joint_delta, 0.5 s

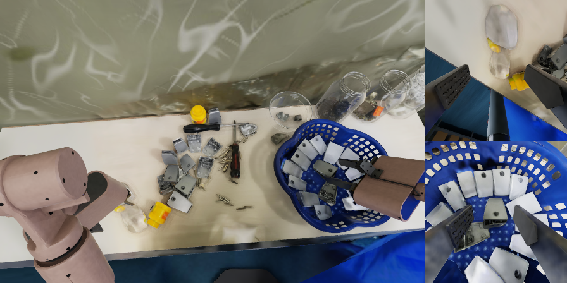R joints -11 64 -13 -81 67 32 23, 555 -166 56, 46 45 -77, 71 -70 1, 62. L joints -128 -106 84 -104 25 137 -29, 432 423 103, 3 0 -100, 68 -74 2, 82. Camera 376 173 667, 40 2 -91, 1 -100 -1

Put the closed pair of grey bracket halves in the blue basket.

R617450507414595571490501
